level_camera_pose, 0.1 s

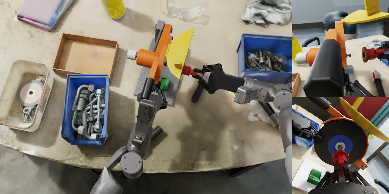R 147 920 407, -95 0 30, 24 -63 74, 10. L 35 936 380, 29 5 95, 96 0 -29, 3. Camera 1100, 0 94 34, 100 0 0
R537730352405500530524437574010 L509734345529505595596500471003

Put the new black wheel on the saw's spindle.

R535730352404500530523437574000 L509734345529505596596500471000
